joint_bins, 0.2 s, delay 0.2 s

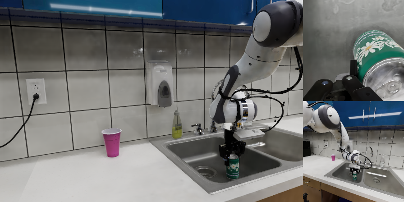R joints -12 43 -7 -104 9 146 -25, 611 -207 -54, 0 1 -100, 2 100 1, 59. Camera -49 462 373, 92 -37 -14, -38 -92 -4

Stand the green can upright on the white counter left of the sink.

130 111 126 126 125 113 130 52
